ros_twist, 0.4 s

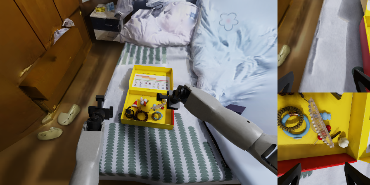R 633 -132 137, 32 18 -93, 95 -11 30, 64. L 596 277 156, 79 6 -61, -2 -99 -11, 89. Base. Camera 161 61 875, 60 -1 -80, -2 -100 -1

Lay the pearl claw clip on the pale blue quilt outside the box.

right_twist: {linear: {x: 0.034, y: 0.100, z: -0.024}, angular: {x: -0.44, y: 0.27, z: 0.86}}
right_gripper: {position: 0.057}
left_twist: {linear: {x: 0.000, y: 0.000, z: 0.000}, angular: {x: 0.00, y: 0.00, z: 0.00}}
left_gripper: {position: 0.089}
cmd_vel: {linear: {x: 0.000, y: 0.000}, angular: {z: 0.000}}
